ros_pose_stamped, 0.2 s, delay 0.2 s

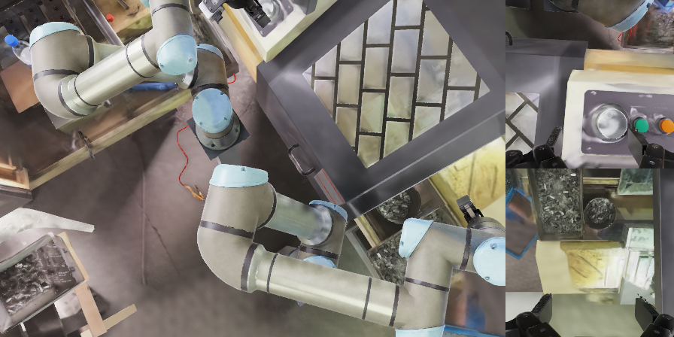R 375 -342 758, 46 1 -89, 1 100 2, 88. L 209 374 779, 37 -1 -93, -5 100 -4, 72. Camera -91 -95 1730, 9 14 -99, 85 -53 0
right_pose: {position: {x: 0.3745, y: -0.3415, z: 0.7585}, orientation: {x: 0.007, y: 0.971, z: 0.009, w: 0.237}}
right_gripper: {position: 0.0876}
left_pose: {position: {x: 0.2089, y: 0.3737, z: 0.7795}, orientation: {x: -0.030, y: 0.982, z: -0.013, w: 0.186}}
left_gripper: {position: 0.0720}

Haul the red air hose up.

left_pose: {position: {x: 0.1233, y: 0.4077, z: 0.6882}, orientation: {x: -0.044, y: 0.993, z: -0.028, w: 0.106}}
left_gripper: {position: 0.0722}
